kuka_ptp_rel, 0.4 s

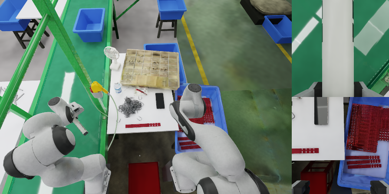R joints 0 -38 1 -159 0 120 46, 326 -305 297, -2 0 -100, -1 -100 0, 78. L joints 15 -8 12 -156 2 148 27, 360 484 166, 0 -1 -100, 67 -74 1, 31. Camera -92 -24 1217, 51 -3 -86, -5 -100 1

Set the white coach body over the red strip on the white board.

R: GRIP(78.0)
L: PTP_REL {A1 1.81, A2 -10.18, A3 -5.42, A4 -8.07, A5 -0.18, A6 -2.16, A7 -18.80}
L: GRIP(21.7)
